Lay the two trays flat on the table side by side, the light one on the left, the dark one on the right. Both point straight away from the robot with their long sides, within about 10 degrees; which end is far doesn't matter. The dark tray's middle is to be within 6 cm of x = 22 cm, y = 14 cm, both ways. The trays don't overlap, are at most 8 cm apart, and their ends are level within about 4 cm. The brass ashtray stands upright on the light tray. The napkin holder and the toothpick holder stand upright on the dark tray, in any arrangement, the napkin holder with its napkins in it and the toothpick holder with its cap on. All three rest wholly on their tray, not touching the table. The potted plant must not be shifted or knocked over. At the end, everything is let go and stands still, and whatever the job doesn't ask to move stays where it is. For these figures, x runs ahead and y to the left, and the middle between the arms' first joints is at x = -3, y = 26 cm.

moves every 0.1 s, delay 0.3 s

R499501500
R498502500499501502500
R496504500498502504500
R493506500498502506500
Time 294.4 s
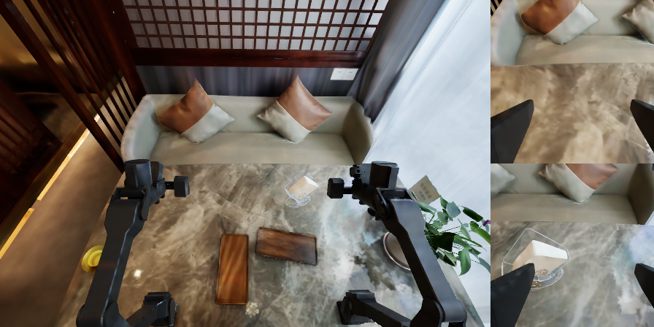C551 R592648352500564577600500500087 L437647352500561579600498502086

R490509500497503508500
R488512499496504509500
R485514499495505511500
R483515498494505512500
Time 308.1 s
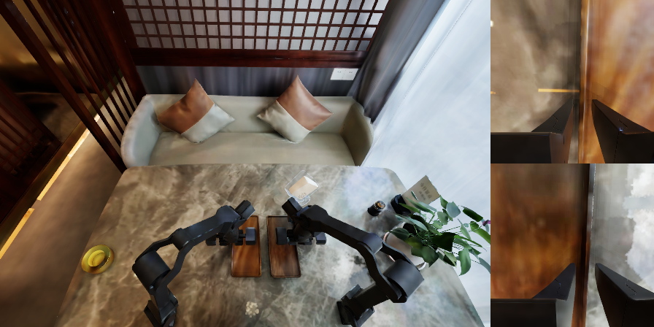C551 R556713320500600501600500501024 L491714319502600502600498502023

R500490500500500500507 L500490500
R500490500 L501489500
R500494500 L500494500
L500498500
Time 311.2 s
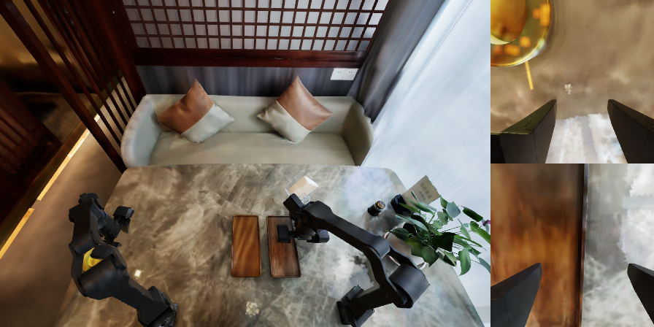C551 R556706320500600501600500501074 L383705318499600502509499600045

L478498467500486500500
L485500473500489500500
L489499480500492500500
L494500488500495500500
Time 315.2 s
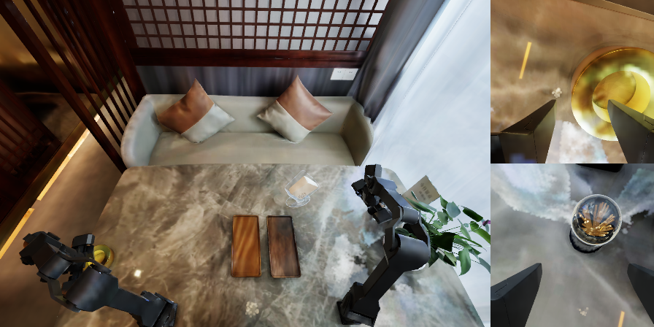C551 R643704357546588514527501404074 L365709294498600501473498596045

R509510500 L500506499
R509509502 L500506500
R509510502 L500506500
R509508503 L501506500
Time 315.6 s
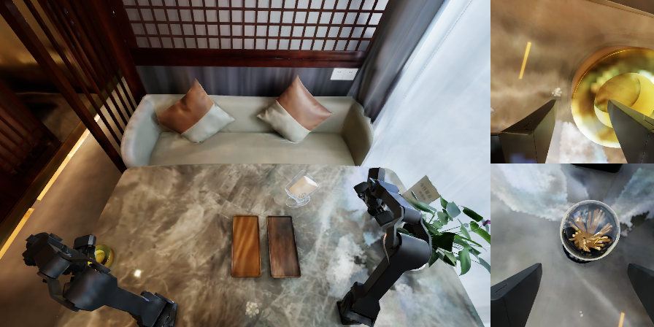C551 R646707357545588514527501404074 L365711294498600501473498596045

R506506502 L501504500
R505504502 L501504500
R506505502 L501505499
R507506502 L500504499
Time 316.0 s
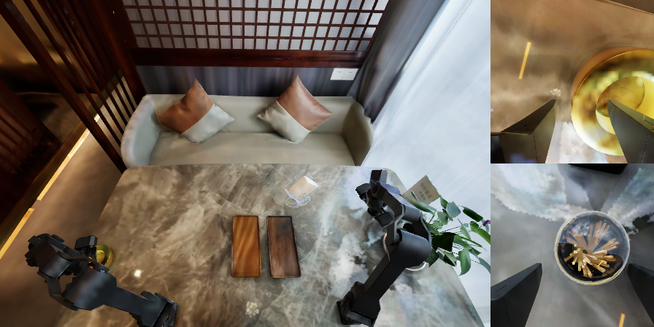C551 R650711357545588513527501404074 L365713294498600501473498596045

R504503501 L500502500
R502502501 L500503500
R502502501 L501503500
R503502501 L500503500
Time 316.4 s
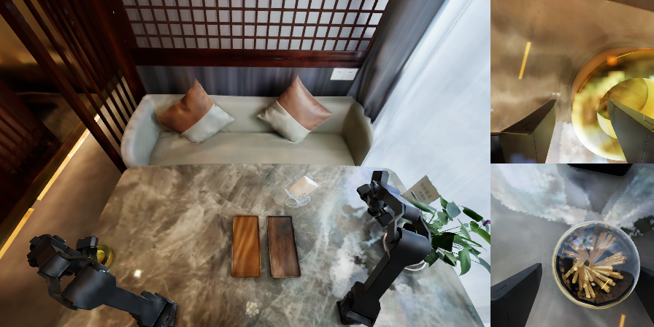C551 R652713358545588513527501404074 L365714294498600501473498596045

R502502501 L500502500
R501501501499500500460 L500501500500500500460
R500501500499500500460 L500501499500500500460
R500500501500500500460 L501501499500500500468
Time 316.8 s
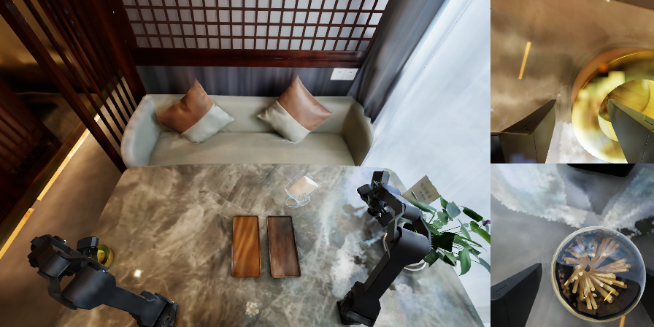C551 R653714358545588513527501404074 L365715294498600501473498596045

R500500500500500500460 L501500500500500500480
R500499500500500500460 L501501500500500499480
R500500500500500500460 L500501500500500500480
R500500500500500500460
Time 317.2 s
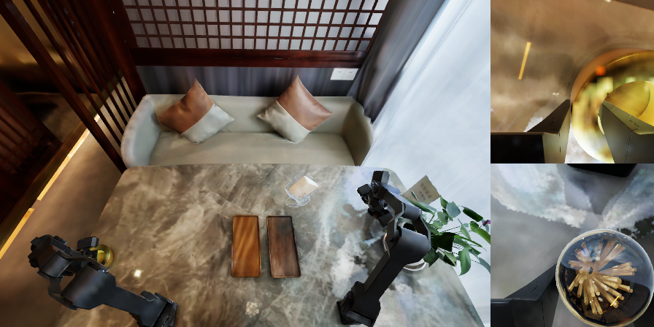C551 R653714358545588513527500404041 L365715294498600501473498596021

R499494500 L501494500
R498489500 L501489499
R497485501 L499485501
R496485501 L500484500
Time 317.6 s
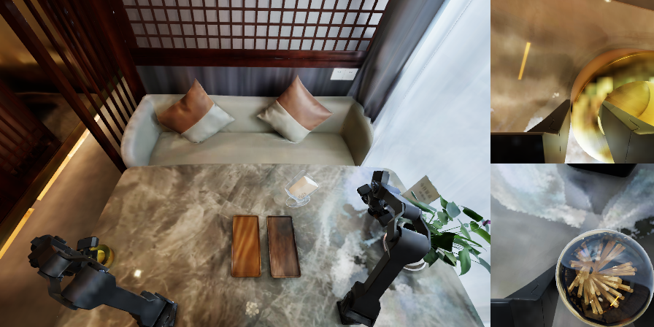C551 R653714358545588513527500404041 L365715294498600501473498596021

R497491501 L499489501
R499496501 L499496501
hold
hold
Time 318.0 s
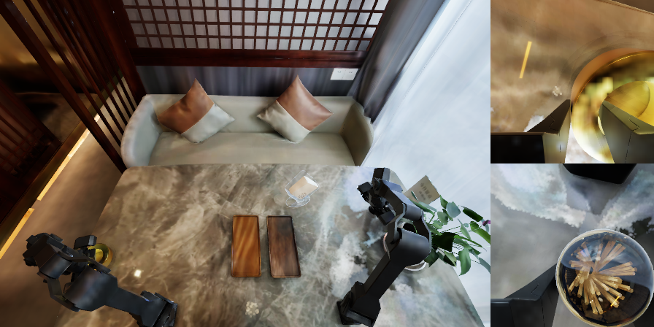C551 R651709358545588513528500404041 L366710294498600501473499596021

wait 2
L500499502500501500490
L503499507500503500490
L506499515500506500490
L511499522500509500490
L516500529500511500490
L522500534500513500490
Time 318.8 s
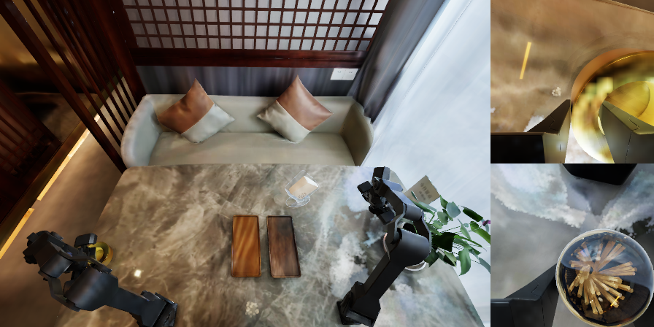C551 R651709359545588513528500404041 L367710296498600501476498597021

L527499538500516500490
L533499541500518500490
L540499543500520500490
L546499543500521500490
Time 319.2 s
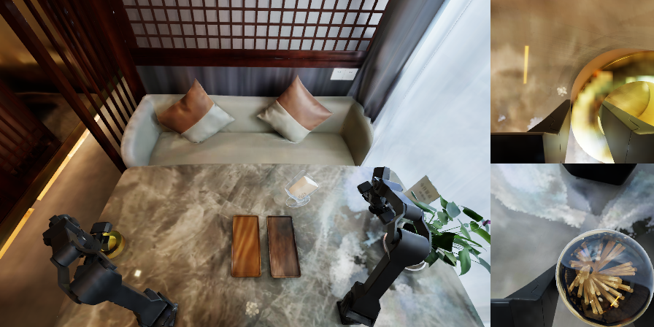C551 R651709359545588513528500404041 L374710308499600501493499600021

L552499541500522500490
L559500538500524500490
L564499534500525500490
L569499529500525500490
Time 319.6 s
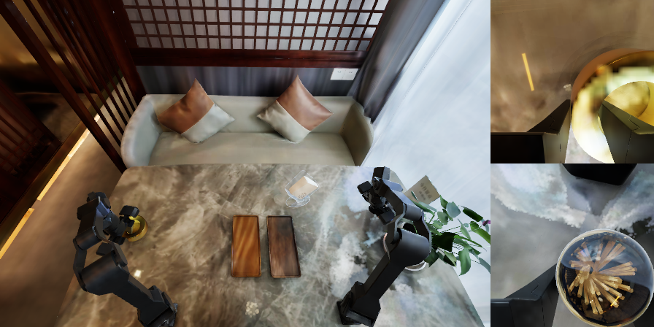C551 R651709359545588513528500404041 L390709325499600501521499598021

L572499523501526500490
L575499515501526500490
L576499508500526500490
L576499501500525500490
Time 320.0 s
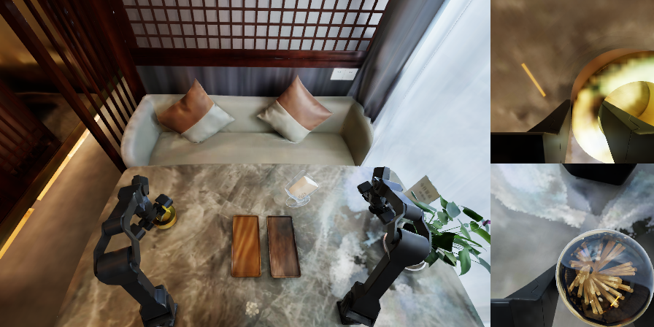C551 R651709359545588513528500404041 L416709338500600502553499585020

L575499495500525500490
L572499488500524500490
L568500483500523500490
L562499478500522500490
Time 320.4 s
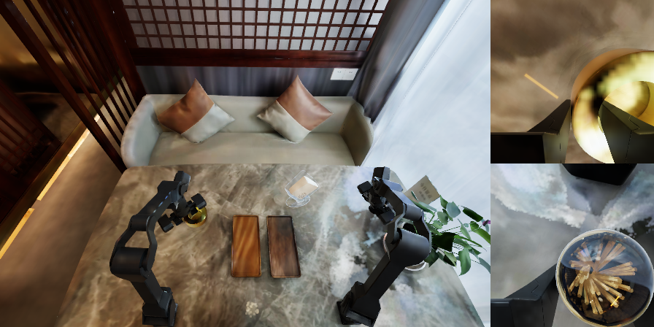C551 R651709359545588513528500404041 L447709341500600502580499560020

L556499475500521500490
L550499474501519500490
L544500473500517500490
L537500474500515500490
